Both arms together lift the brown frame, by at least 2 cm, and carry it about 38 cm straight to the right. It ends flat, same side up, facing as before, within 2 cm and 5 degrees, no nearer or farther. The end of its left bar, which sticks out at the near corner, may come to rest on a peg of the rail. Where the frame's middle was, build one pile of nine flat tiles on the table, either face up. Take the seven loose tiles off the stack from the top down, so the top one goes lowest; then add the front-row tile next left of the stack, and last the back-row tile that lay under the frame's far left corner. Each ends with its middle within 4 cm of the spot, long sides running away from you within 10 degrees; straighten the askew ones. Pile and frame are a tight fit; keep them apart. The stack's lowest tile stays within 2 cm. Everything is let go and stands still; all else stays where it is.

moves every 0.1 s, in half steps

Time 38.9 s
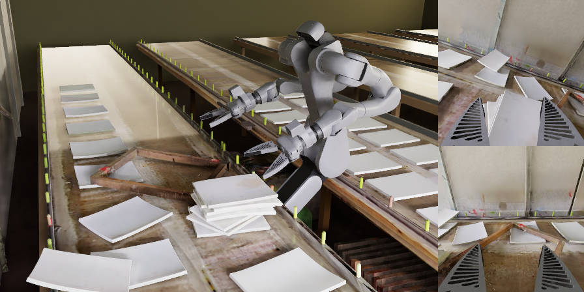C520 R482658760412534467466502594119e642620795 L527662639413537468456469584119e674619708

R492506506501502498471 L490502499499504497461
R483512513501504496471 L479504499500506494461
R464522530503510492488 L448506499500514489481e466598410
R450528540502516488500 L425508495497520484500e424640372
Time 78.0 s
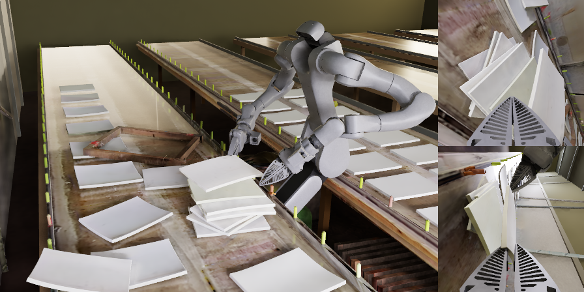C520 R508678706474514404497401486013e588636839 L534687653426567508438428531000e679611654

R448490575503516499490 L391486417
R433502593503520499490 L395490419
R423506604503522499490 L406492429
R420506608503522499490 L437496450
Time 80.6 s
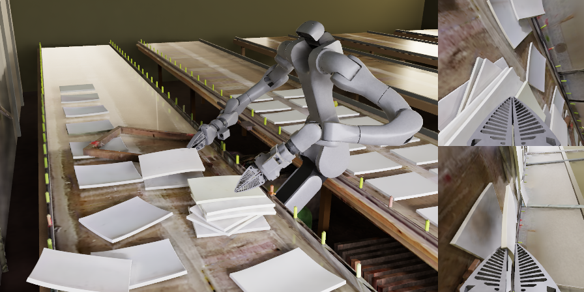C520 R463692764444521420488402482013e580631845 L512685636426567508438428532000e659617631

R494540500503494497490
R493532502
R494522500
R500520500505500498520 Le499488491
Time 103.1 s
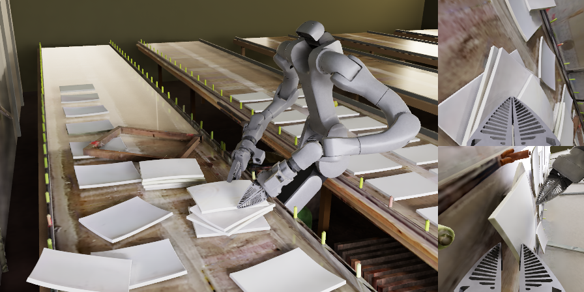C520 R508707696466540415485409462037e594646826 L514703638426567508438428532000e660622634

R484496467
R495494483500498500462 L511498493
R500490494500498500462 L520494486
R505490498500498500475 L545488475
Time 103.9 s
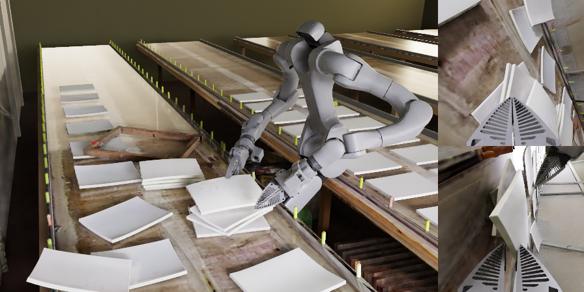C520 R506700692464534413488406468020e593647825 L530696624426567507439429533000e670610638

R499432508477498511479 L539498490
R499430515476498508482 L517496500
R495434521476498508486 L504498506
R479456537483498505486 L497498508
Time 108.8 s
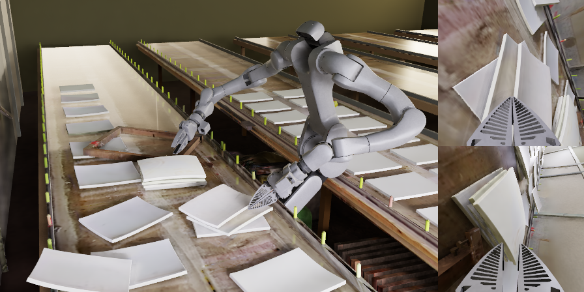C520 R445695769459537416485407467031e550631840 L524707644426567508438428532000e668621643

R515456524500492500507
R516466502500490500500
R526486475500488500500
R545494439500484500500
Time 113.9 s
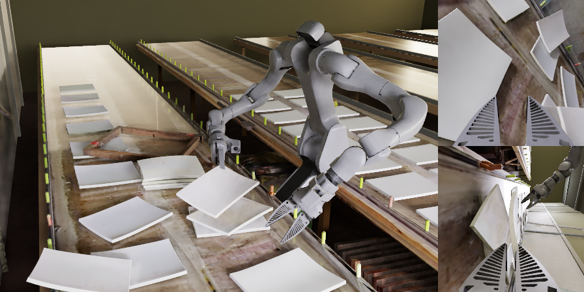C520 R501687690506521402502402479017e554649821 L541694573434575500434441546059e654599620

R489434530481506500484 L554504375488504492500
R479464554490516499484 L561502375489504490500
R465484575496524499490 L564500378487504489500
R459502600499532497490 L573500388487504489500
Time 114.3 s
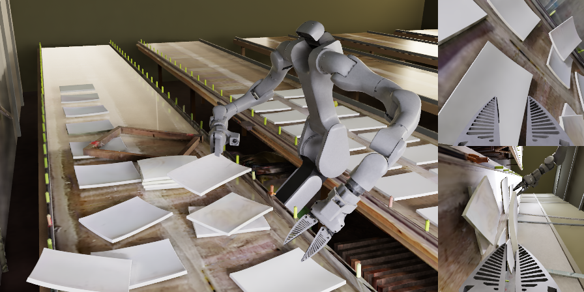C520 R494679701493513401501401487017e562645829 L553695548438579496432449553059e644591613

R451506616501536498490 L581500395487504489500
R453512623501538498490 L576500410486502491500
R455512622501538498490 L568498426486502491500e471492492
R453512621501536496490 L550502454490502492500e485504495
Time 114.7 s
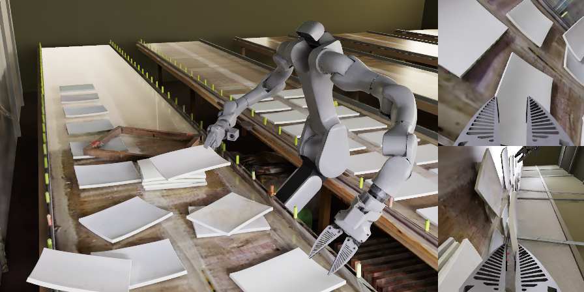C520 R482679726467513407498401487017e577638839 L567695533443582491430458558059e635586610

R451508623499534496490 L524494468494500498500
R449510622499530497490 L514500484
R447514621501528498490 L508500488
R451510604501522498490 L504502495
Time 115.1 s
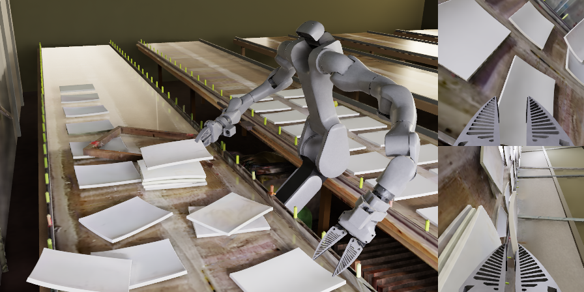C520 R471681749450514415494401488017e585634842 L569694531443582491430458558059e634586610

R459506587500516500490 L506502496e510516501
R471502560500510500490 L506504496e512518502
R483500536498506499490
R492496518 L504504499
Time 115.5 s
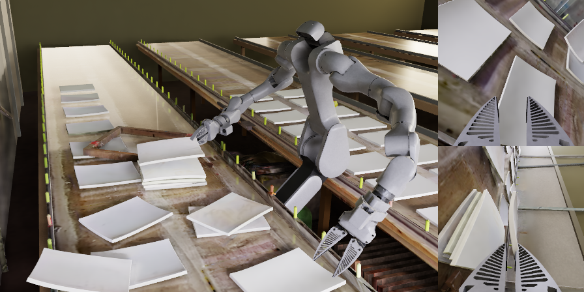C520 R466682759444514418492401488017e585633843 L569694530443582490430459559059e635588610

R495494509e497490508 L504502499
R497492503
R497498503 L504502499
hold
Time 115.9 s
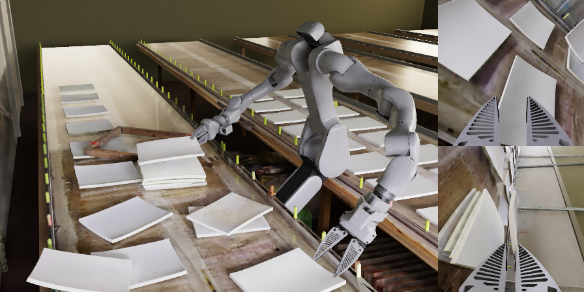C520 R466682760444514418492401489017e585632843 L570695530444582490430459559059e635588610

R497498503
R497498501
hold
hold
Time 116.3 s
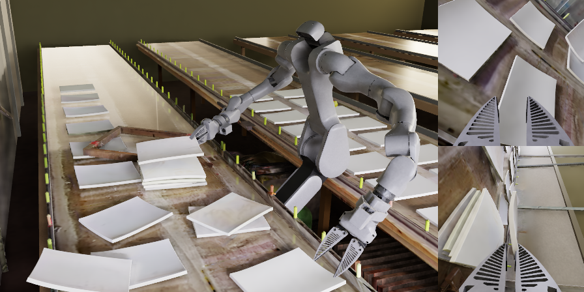C520 R466682760444513418493401489017e585632843 L570695530444582490430459559059e635588610

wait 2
R500508500
R501516503
R500532506
R499546508502496501490
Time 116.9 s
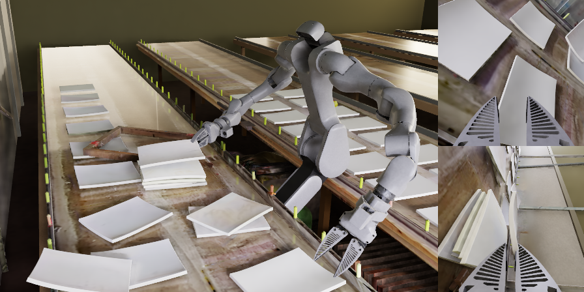C520 R467687761444514418492401489017e584633842 L570695530444582490430459559059e635589610

R495542507
R495528502
R498520499 Le506514502
R499518497 Le506516502
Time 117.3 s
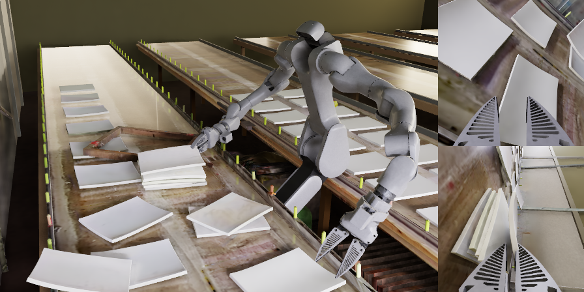C520 R467694762445514418493401488017e581635841 L570695530444582490430460559059e636589610

R499508496503500499516 L491496501
R499500496506500496516
R499502497514500490514
R500504500522500485500
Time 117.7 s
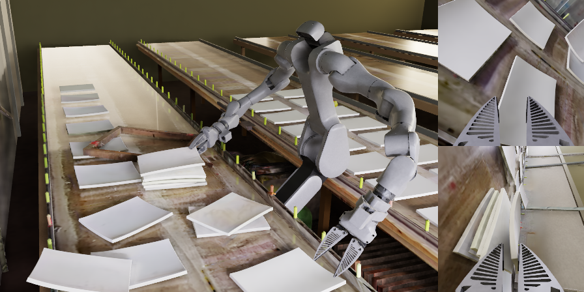C520 R466694762445520419489402483031e581634842 L570694530444582490430459559059e636590611

R505502498524498485500
R510504495522498486500
R517504500513498492500
R526502505508498496500
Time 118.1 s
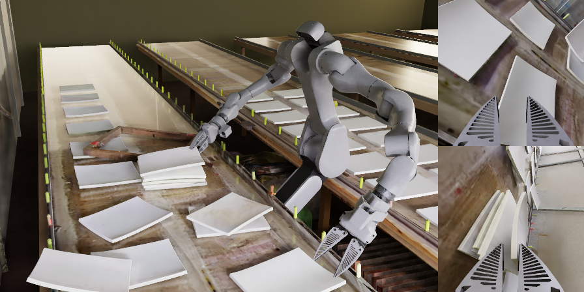C520 R468694761448536422480407470031e583628846 L570694530444582490430459559059e636590611

R538504511
R546502514 Le504512501
R543484517 Le504512501
R534464518 L494498500
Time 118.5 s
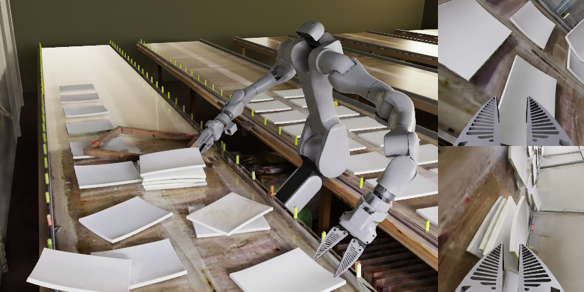C520 R474692764448537423481407469031e589624848 L570695530444582490430459559059e637591611

R536466494499496497507
R539474473499494497507
R538476439500488500500
R539482412500484500500
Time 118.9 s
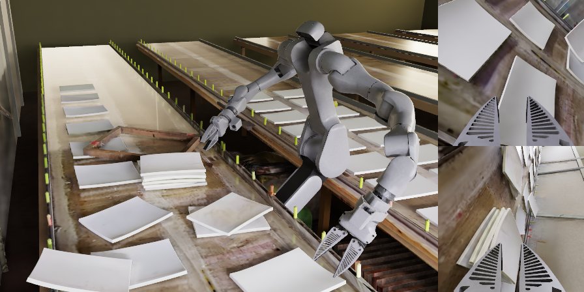C520 R480686759452536420482407469037e593621849 L570694530443582490430459559059e636591611

R540488391498474499500
R540486380497466501500
R542488375497456503500
R540488374496452505500
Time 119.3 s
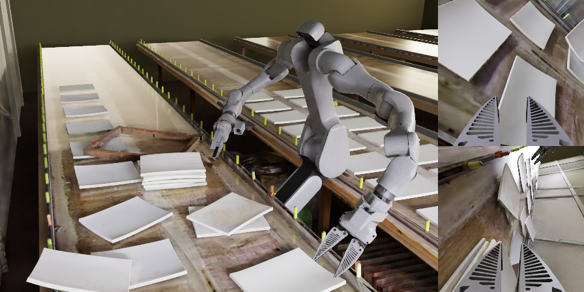C520 R493686731476534409488406468037e578625848 L570695530444582490430459559059e636592611

R529494381497454508500
R523498381497456509500
R509516389496464511500
R502532391494470511500
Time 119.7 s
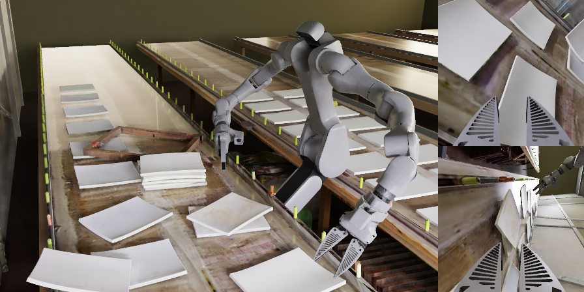C520 R503693709502533406499406467037e558635839 L570695530444582490430459559059e636592611

R503552399495480507500
R504564410494488504500
R509564427495492502500
R509554439497494501500
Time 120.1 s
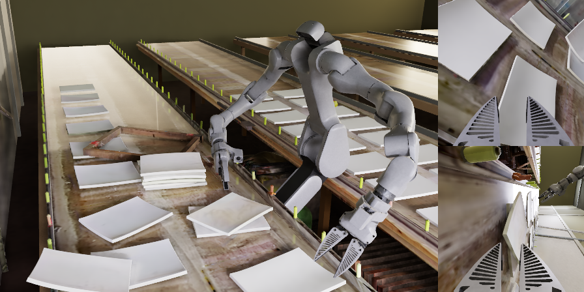C520 R505706695509531406503405469037e552647823 L570695530444582490430459559059e636592611

R504534459
R504520472 Le504510501
R503508484 Le504510501
R501500492 L493496502
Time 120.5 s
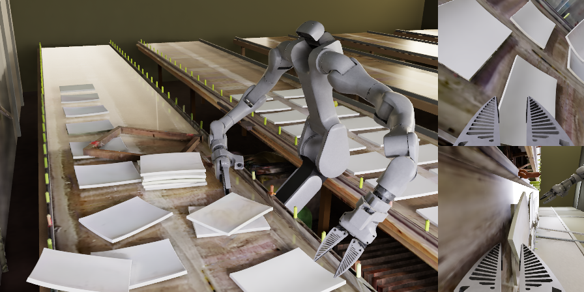C520 R507712690511531406504405469037e551651817 L570695530444582490430459559059e637593611

R498500495
R498500495
R498500495
hold
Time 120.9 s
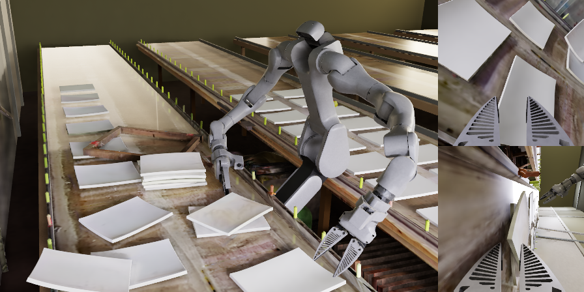C520 R506712689511531405504405469037e551651817 L570695530443582490430459559059e637593611

hold
hold
hold
hold
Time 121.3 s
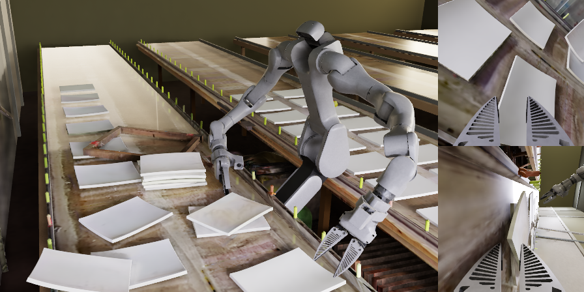C520 R506712689511531405504405469037e551651816 L570695530444582490430459559059e637593611

R501500492
R502502482
R504502472
R503502467
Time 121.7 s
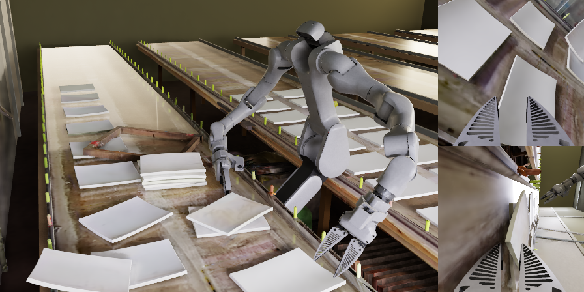C520 R507712686511531406504405469037e551652815 L570695530444582490430459559059e637593611

R502500469
R502500471
R500500475
R500498477
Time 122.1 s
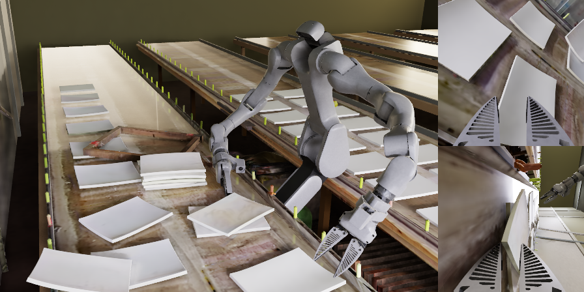C520 R508712680511531406504405469037e551654811 L570695530444582490430459559059e637593611

R498498487500500500462
R499496496500500500462
R500496500500500500483
R500496500500500500484
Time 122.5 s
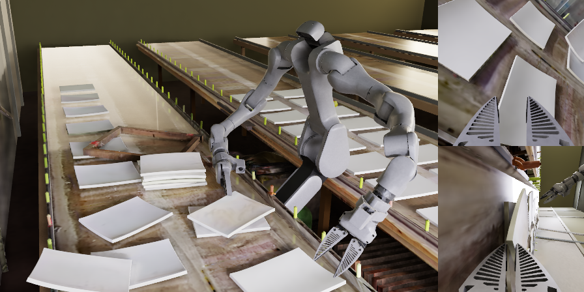C520 R508712679511531405504405469017e551654810 L570695530444582490430459559059e637593611

R499484502498500499484
R499474502
R497450508494500500490
R499430510490500499490
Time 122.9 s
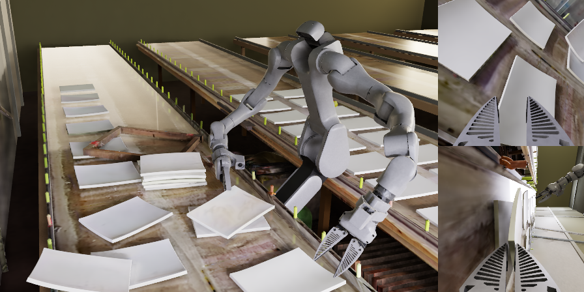C520 R507704678510527404504404473014e551653812 L570695530444582490430459559059e637593611

R502416511488500498486
R504412512488498498487
R504408512488498498488
R502410511488498498488
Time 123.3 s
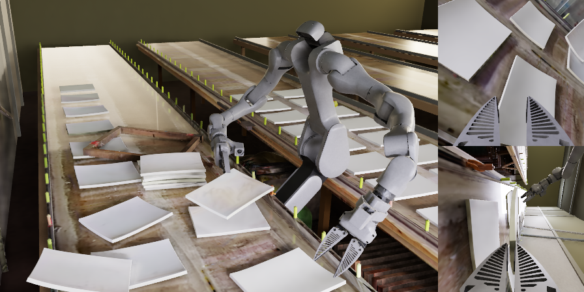C520 R506687679510519402503402481013e551651816 L570695530444582490430459559059e637593611

R495430528492502499490
R485450543494508500490
R469478572498514499490
R454494594498520499490
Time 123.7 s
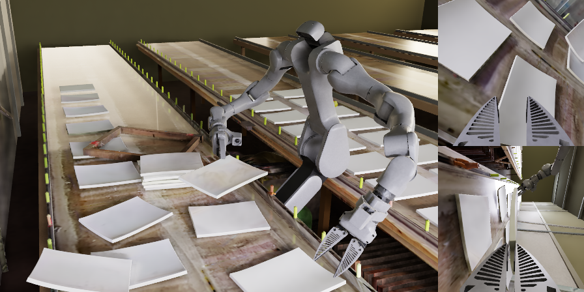C520 R500675689503513401502401487013e555647825 L570695530444582490430459559059e637593611

R446504611501524498490
R448508617501526496490
R448508619501526498490
R449510620501524498490e537446557
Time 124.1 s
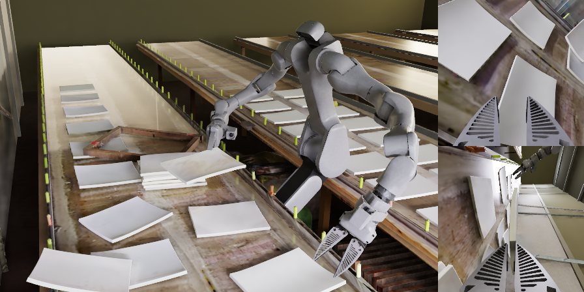C520 R487675713484512402500401488013e563638837 L570695530444582490430459559059e637593611

R445512621501524496490e532448549
R441512621503526497490
R443512620503524497490
R446512619501520498490
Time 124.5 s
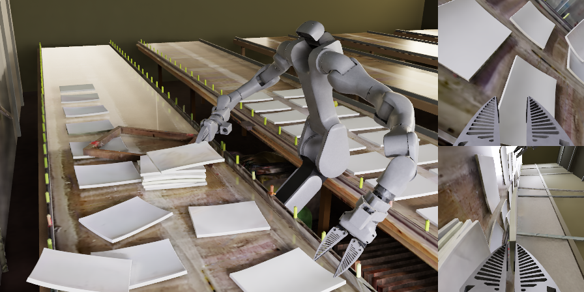C520 R473676737467513406497401487013e568631844 L570695530444582490430459559059e637593611

R444510616501516498490
R443510614501514498490
R452506595501510498490
R457502580500508500490
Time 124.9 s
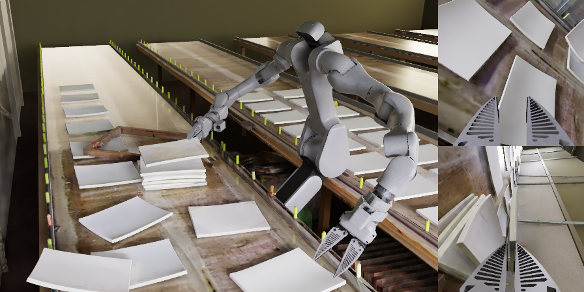C520 R463679758458514410494401487013e567628846 L570695530444582490430459559059e637593611

R467492552
R481494531500504500490
R494494511
R497494503
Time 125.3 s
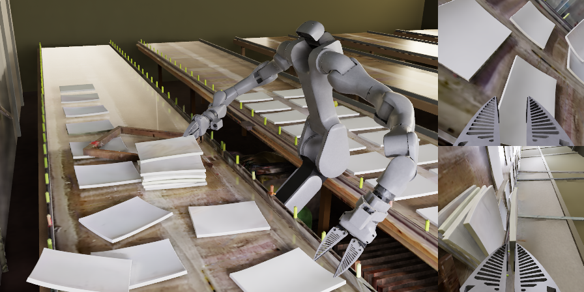C520 R459678764456514411494401487013e565628846 L570695530444582490430459559059e637593611

R497496501
R498494499
R500494500
R500494500
R501494498
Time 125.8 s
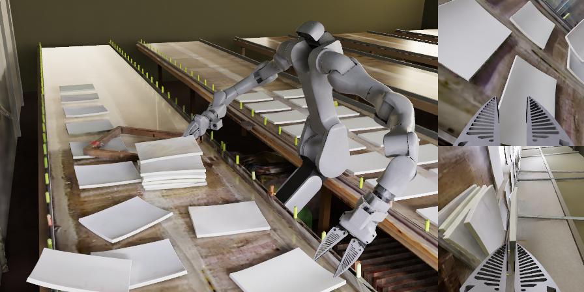C520 R459678764456514411494401487013e565628846 L570695530444582490430459559059e637593611

R501494498
hold
hold
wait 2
R499508504500498500490 L498512499
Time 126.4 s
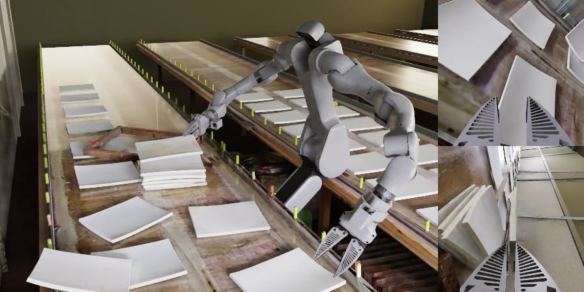C520 R459678764456514411494401488013e565628846 L570695530444582490430459559059e637593611

R499514508 L497524501
R494528517499496502490 L493544502
R495540521499494502490 L492564504
R485530520 L489560502
